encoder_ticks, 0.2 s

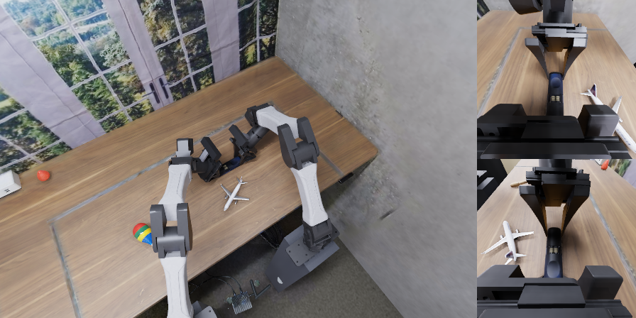R joints -10 134 101 -67 -49 -102, 423 -223 17, 2 76 -65, 100 -4 -1, 38. L joints -31 140 113 -33 42 49, 429 -107 24, -2 -76 -65, -100 2 2, 36. Camera -48 97 991, 42 -28 -86, -56 -83 0
1935,3568,3193,1284,1490,887,38,1697,3641,3332,1667,2521,2601,36

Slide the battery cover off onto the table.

1931,3567,3193,1287,1493,889,27,1714,3594,3309,1634,2526,2627,28
